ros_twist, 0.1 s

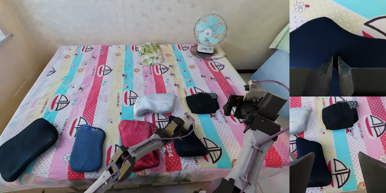R 340 -488 355, 89 -15 -42, -17 -99 -1, 83. L 386 -317 66, 46 -75 -47, -85 -52 0, 9. Camera -58 -37 894, 68 -4 -73, -7 -100 -1

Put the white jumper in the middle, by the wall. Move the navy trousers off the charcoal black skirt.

right_twist: {linear: {x: 0.000, y: 0.000, z: 0.000}, angular: {x: 0.00, y: 0.00, z: 0.00}}
right_gripper: {position: 0.084}
left_twist: {linear: {x: -0.029, y: -0.016, z: 0.004}, angular: {x: 0.00, y: 0.02, z: -0.07}}
left_gripper: {position: 0.028}
